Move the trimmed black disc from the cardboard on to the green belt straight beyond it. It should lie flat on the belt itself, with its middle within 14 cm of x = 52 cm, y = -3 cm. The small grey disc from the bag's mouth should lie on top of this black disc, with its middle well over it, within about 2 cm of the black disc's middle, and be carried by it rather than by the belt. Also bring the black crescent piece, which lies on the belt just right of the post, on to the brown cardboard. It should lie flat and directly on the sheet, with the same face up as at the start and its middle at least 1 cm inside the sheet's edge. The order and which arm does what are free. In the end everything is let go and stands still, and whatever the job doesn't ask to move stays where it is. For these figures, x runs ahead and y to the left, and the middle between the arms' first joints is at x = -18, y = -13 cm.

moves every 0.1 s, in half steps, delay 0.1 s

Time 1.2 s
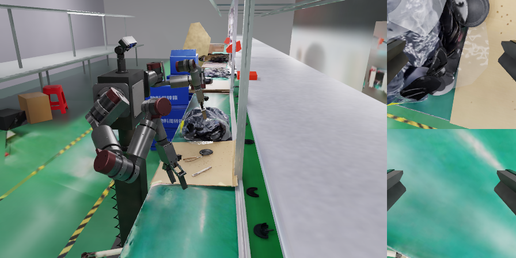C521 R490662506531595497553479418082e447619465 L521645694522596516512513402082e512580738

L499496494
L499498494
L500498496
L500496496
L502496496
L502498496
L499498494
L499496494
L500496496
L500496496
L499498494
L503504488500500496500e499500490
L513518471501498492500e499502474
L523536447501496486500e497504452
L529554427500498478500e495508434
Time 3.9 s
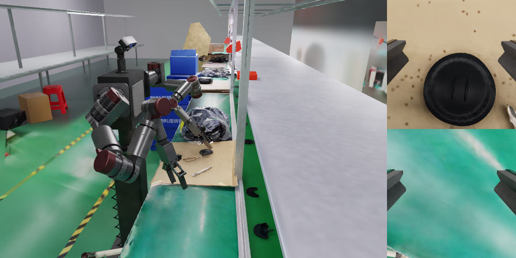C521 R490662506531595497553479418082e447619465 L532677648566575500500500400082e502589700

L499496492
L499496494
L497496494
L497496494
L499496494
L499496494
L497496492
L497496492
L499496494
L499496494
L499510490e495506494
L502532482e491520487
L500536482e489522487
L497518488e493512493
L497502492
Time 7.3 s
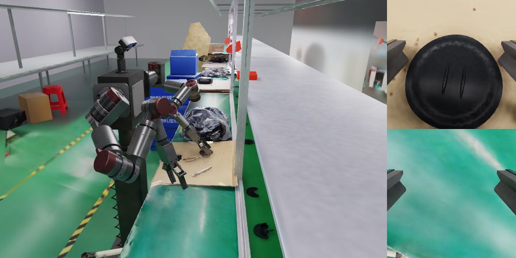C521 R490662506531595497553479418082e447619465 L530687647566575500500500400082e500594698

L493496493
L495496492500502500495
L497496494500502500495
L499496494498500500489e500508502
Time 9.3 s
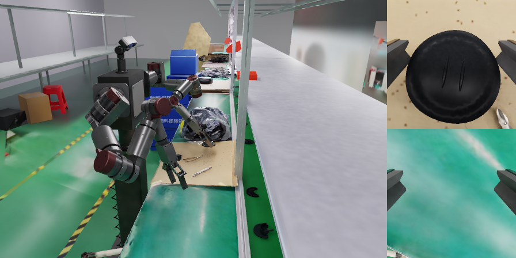C521 R491662506531595497553479418082e447619465 L533672647565576500500500400079e503586701

L508474495
L508476495
L508472495
L510468495
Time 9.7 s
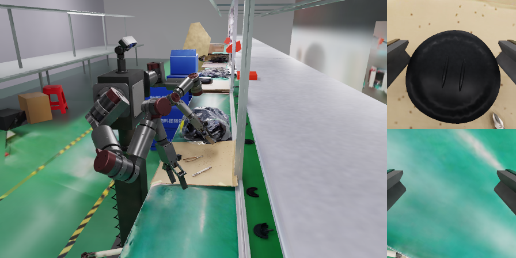C521 R491662506531595497553479418082e447619465 L535667647565576500500500400079e503583702

L510468495
L510468495
L510468497
L510468495
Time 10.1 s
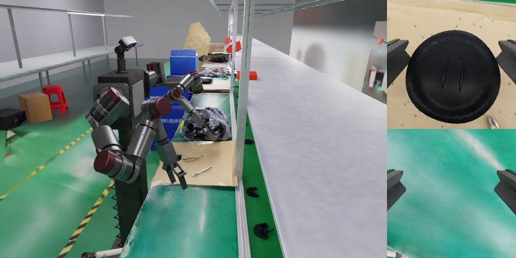C521 R491662506531595497553479418082e447619465 L537662647565576500500500400078e504580704

L506480495
L506480495
L510472495
L510468495
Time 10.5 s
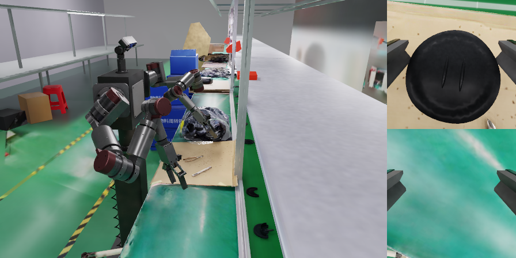C521 R491662506531595497553479418082e447619465 L539658647565576500499500400078e505577705

L510472495
L504484496
L499492494
L499494494
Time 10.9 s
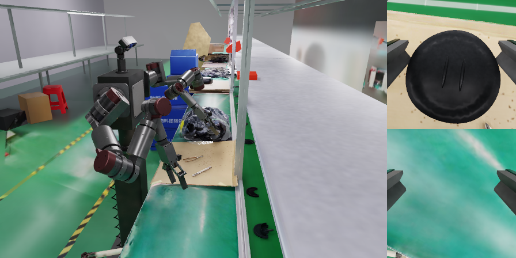C521 R491662506531595497553479418082e447619465 L541655648565576500500500400078e505575706

L499494494
L497496494
L497496494
L497496494
L497496494
L499496494
L500496496
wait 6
L500502496e500502500
L503504488500504502500e502506502
L506508477499508506500e505514510
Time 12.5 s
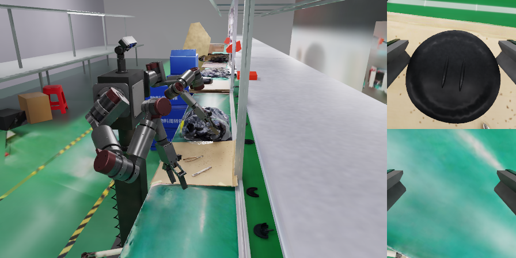C521 R491662506531595497553479418082e447619465 L541654646565576499498500400078e505576706

L511510471495510509500e507520513
L516512464495512511500e510526517
L524512459495514511500e510532517
L532514459493516511500e510536519
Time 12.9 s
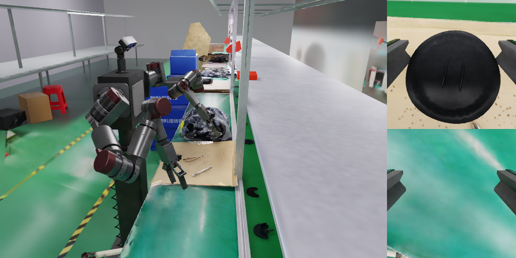C521 R491662506531595497553479418082e447619465 L544656638559580490487497401078e506581709

L541514464493518511500e509540525
L551514471493516509500e509544525
L562516480492516505500e507548525
L571520491494516503500e505550528
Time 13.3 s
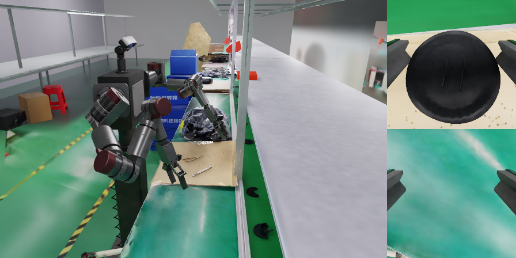C521 R491662506531595497553479418082e447619465 L555658630553582478473491404078e508589714

L579524506496514500500e503548528
L582528520496512498500e501548530
L584532534500510496500e499548530
L583538546502508496500e497544526
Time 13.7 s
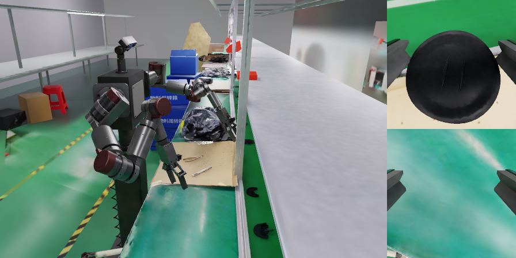C521 R491662506531595497553479418082e447619465 L573662634551581471461491408078e508599720

L580542556504508496500e495542527
L572544561504506496500e495538527
L563544562506504495500e494534525
L552540561506504495500e494530521
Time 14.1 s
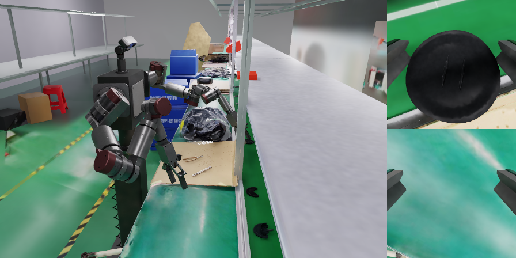C521 R491662506531595497553479418082e447619465 L587669644553579470456495410078e507606725

L539534552506502495500e494524519
L528528541e495516513
L516518522502502500500e497510506
L505508510e498504502
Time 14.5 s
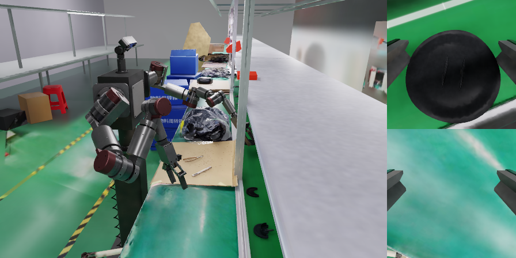C521 R491662506531595497553479418082e447619465 L596676654554579472453500412078e506610728

hold
hold
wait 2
L502532498e493512495
L502588500e482536484
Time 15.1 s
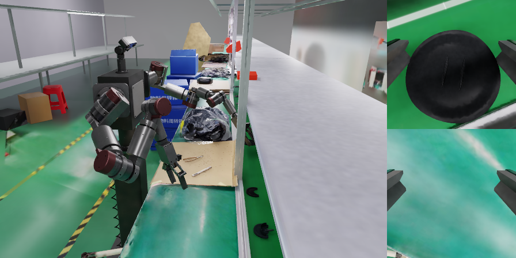C521 R491662506531595497553479418082e447619465 L596678654555579471454500411078e505612728

L496600502e478540484
L492554499e487522491
L496514500
hold
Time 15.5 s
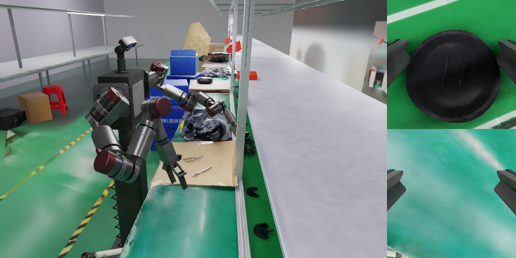C521 R491662506531595497553479418082e447619465 L596691655554579472454500411079e503617726

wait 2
L500504500
L500508500
L500506498
L500504498
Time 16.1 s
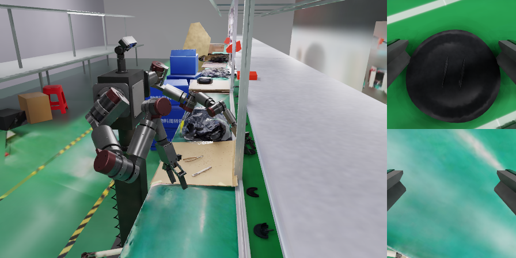C521 R491662506531595497553479418082e447619465 L596692655554579471454500411079e503617726

L500502500500500500514
L500500500500500500505
hold
hold
